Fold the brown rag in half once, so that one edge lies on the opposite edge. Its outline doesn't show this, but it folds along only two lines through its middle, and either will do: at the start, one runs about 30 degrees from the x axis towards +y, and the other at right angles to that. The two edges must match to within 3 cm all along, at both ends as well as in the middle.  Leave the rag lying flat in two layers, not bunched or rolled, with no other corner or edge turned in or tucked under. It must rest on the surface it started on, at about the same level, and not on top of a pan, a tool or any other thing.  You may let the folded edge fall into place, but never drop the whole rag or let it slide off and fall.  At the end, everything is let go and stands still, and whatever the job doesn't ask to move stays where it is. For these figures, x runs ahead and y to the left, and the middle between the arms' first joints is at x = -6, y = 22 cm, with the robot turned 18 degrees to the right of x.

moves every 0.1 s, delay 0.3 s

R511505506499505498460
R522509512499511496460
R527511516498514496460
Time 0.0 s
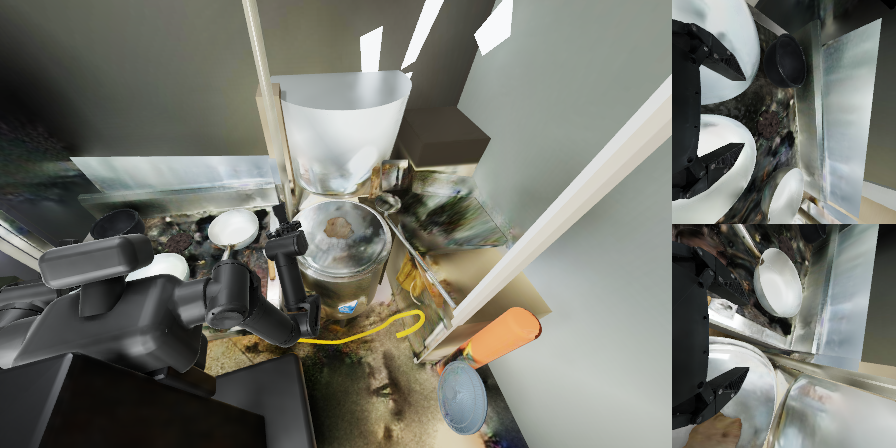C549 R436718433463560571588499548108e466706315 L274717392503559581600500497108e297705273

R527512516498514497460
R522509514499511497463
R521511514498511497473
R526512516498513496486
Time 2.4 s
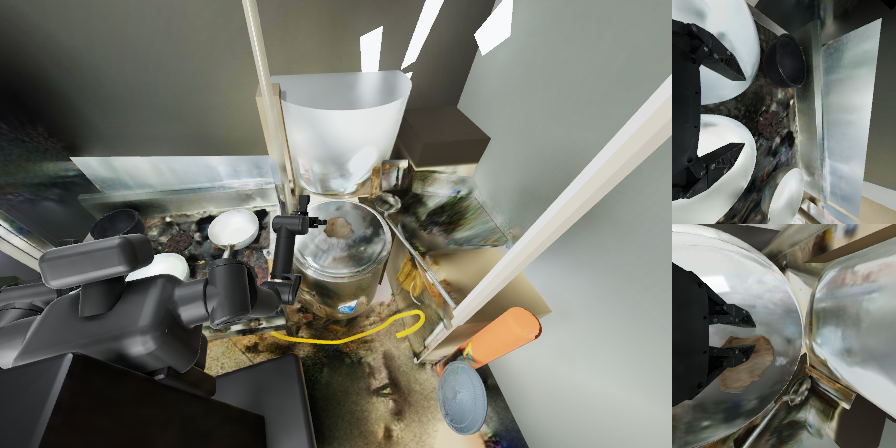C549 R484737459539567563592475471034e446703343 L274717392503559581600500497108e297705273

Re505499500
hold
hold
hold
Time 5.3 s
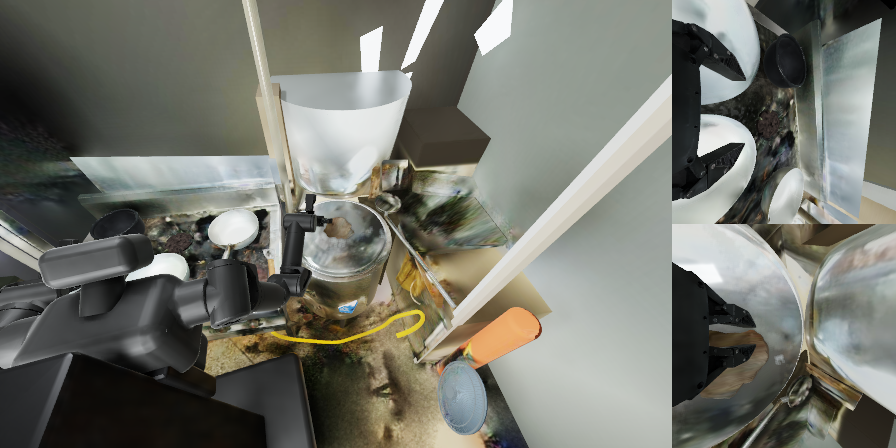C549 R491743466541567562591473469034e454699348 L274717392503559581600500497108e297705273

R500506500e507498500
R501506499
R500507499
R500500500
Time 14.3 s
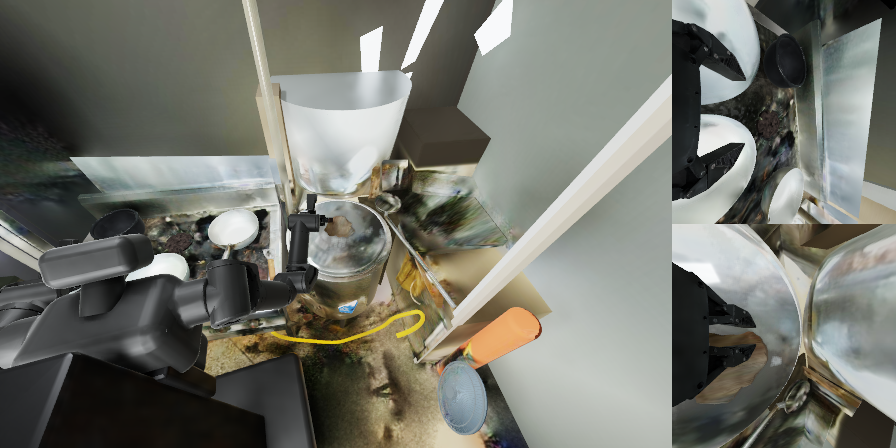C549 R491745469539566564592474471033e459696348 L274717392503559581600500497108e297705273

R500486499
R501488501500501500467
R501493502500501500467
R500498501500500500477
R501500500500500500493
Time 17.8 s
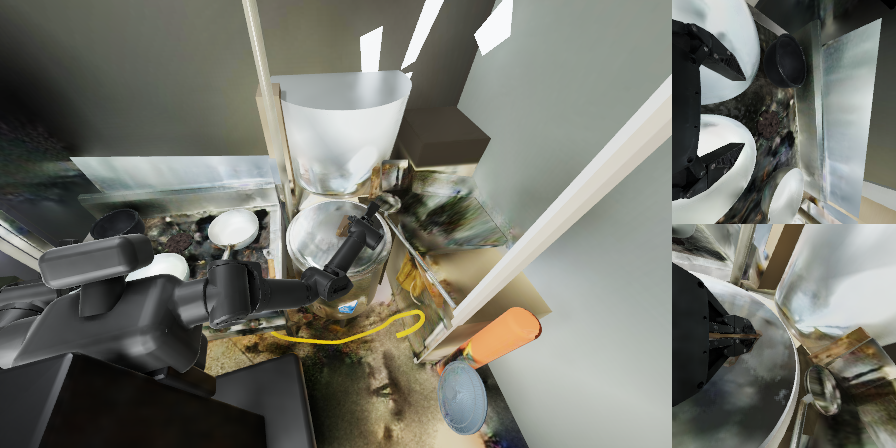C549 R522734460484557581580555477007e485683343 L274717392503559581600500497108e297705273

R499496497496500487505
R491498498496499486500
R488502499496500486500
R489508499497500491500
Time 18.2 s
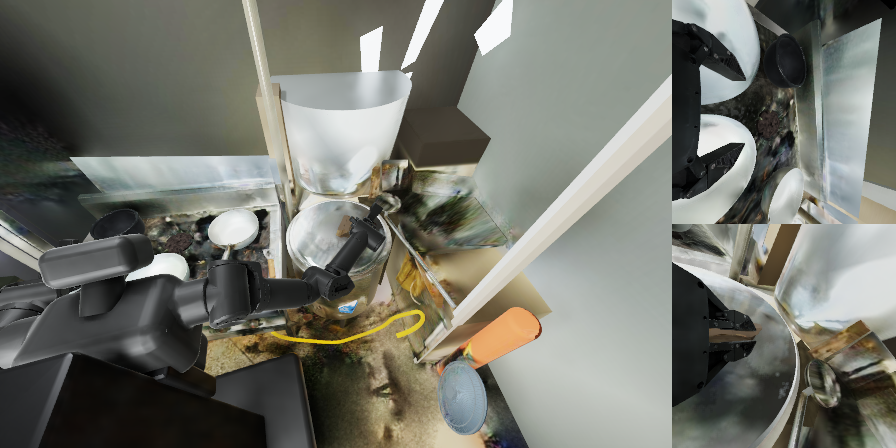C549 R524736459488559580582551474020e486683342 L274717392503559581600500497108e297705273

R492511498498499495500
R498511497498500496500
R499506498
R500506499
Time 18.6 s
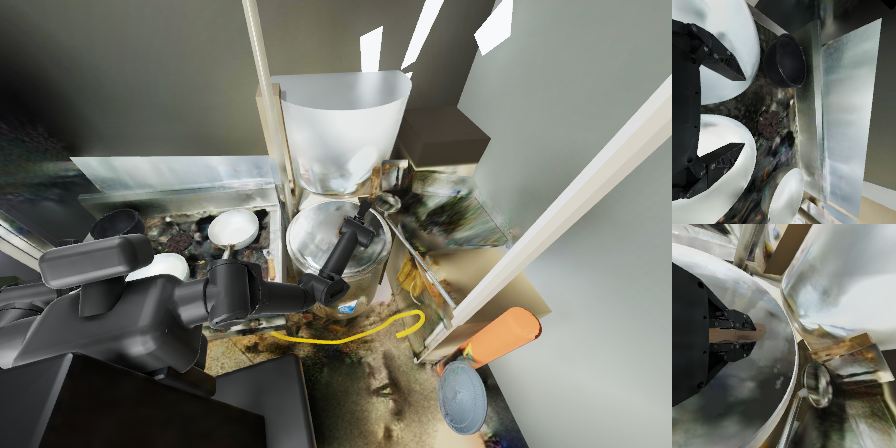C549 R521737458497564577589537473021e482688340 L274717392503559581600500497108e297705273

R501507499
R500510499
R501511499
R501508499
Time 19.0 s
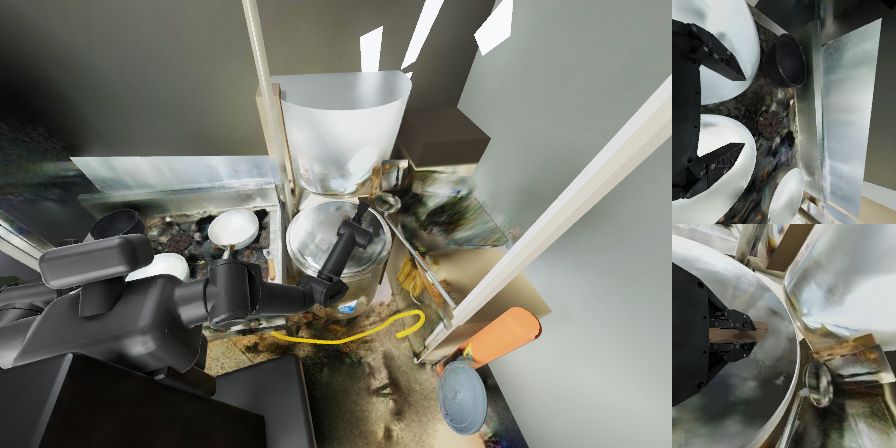C549 R520739458499564576590534472021e481690339 L274717392503559581600500497108e297705273

R500505498
R501503498
R501503498
R501503498
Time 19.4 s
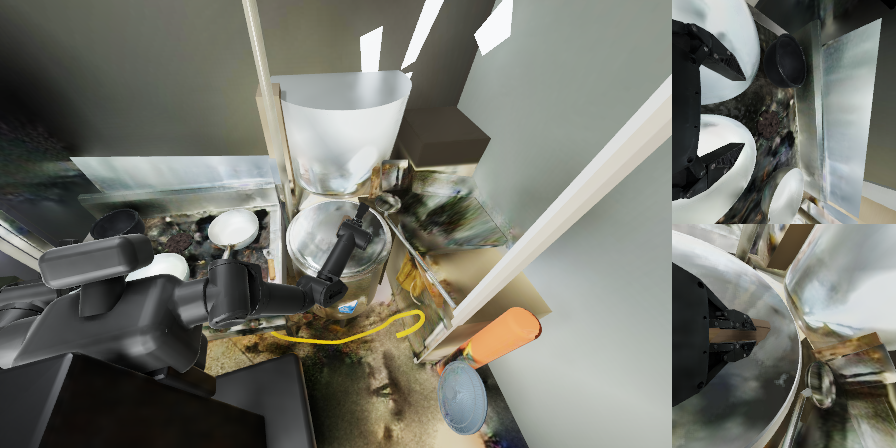C549 R520741458499564576590534472021e481690339 L274717392503559581600500497108e297705273

R501503498
R501503499
R500502499
hold
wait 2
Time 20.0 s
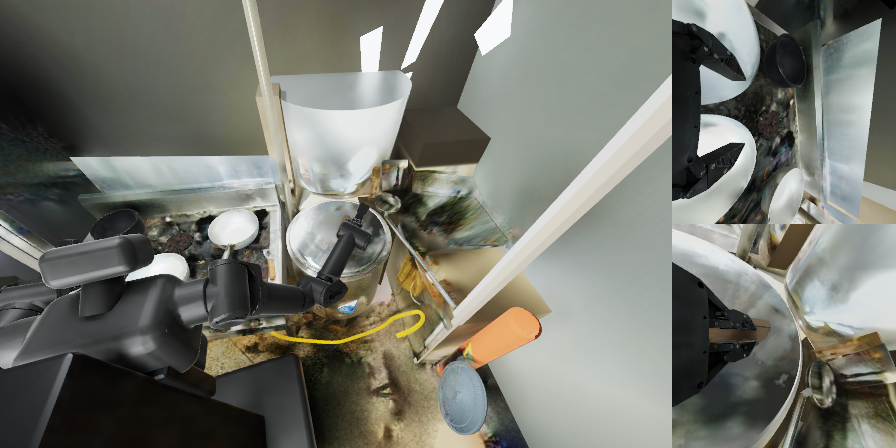C549 R520741458499565576590534472021e481690339 L274717392503559581600500497108e297705273

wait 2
R500492496500500502540
R500483492501500503540
R506470489502500503540
R510464486502500504525
R519463483503500504514
R524465482503500504506
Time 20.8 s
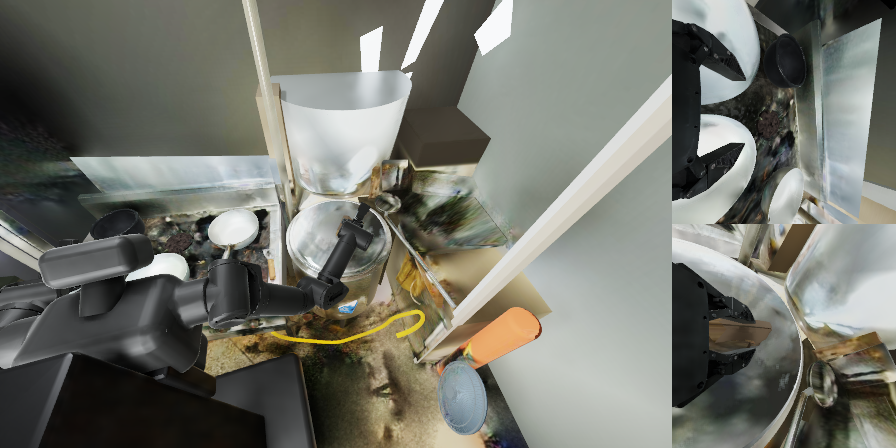C549 R520739456497565576589536472049e481690338 L274717392503559581600500497108e297705273

R527471481502501504500
R526472483502501504500
R516485490
R507493498
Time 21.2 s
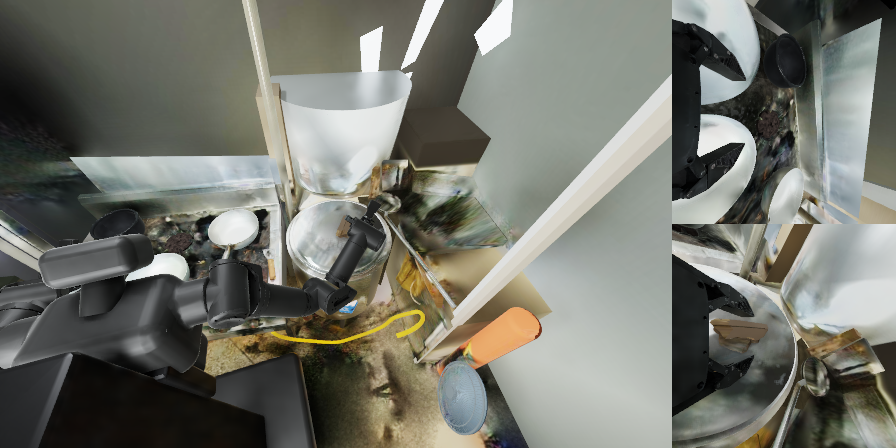C549 R526725448492563577586543474074e487687334 L274717392503559581600500497108e297705273

hold
R499498501
R499498501
R500498501
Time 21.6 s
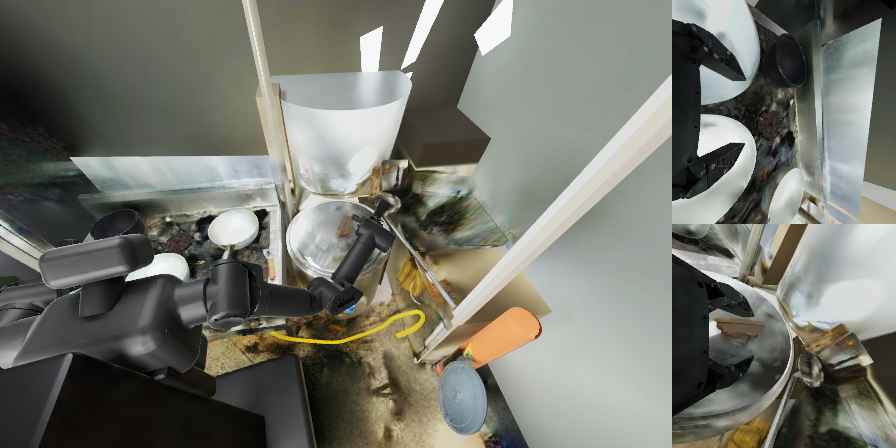C549 R532721444491562578585545473074e491684333 L274717392503559581600500497108e297705273

R500497502
R500497502
R500497502
R500496502
R500496502
R500497502
R500497502
R500497502
R500497502
R499497502
R499498501
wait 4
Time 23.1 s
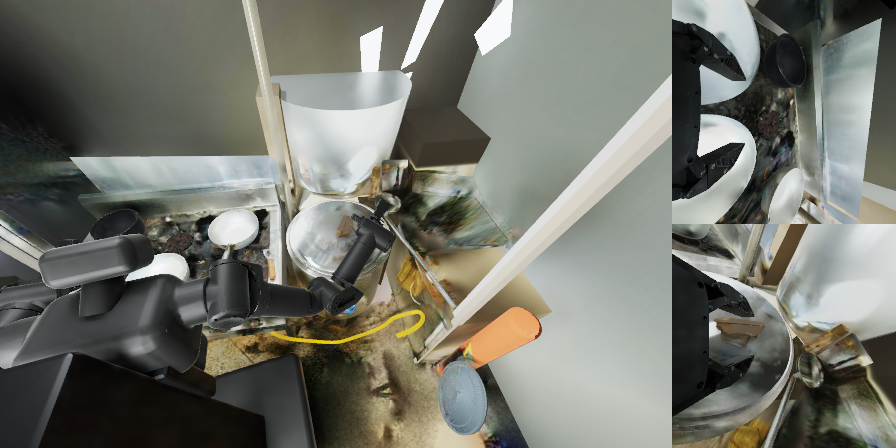C549 R531720444491562578585546473074e491684333 L274717392503559581600500497108e297705273

hold
hold
hold
hold
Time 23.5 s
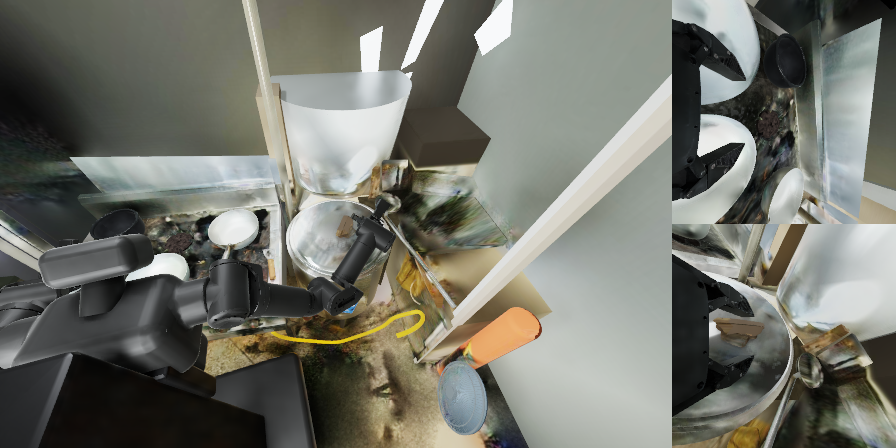C549 R531720444491562578585546474074e491684333 L274717392503559581600500497108e297705273

hold
hold
hold
hold
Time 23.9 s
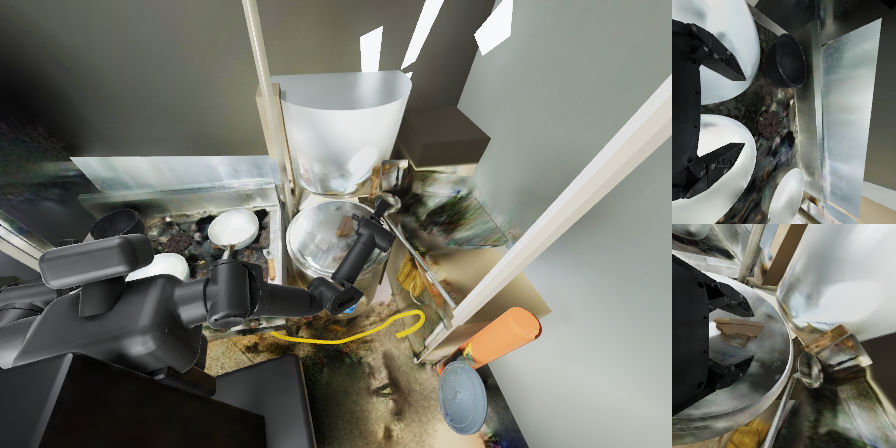C549 R531720444491562578585546474074e491684333 L274717392503559581600500497108e297705273

done
